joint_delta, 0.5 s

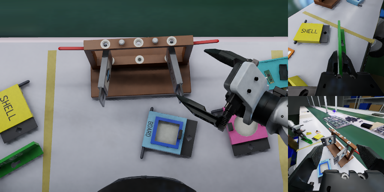R joints -21 -41 -18 -42 51 63 36, 266 -72 192, 51 82 -26, 85 -53 0, 82. L joints 18 85 -35 33 -67 -52 -65, 133 297 21, 38 -67 -64, -87 -50 2, 6. Camera 87 5 847, 22 1 -98, 0 -100 -1

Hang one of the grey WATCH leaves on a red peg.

L500495497504500507491570
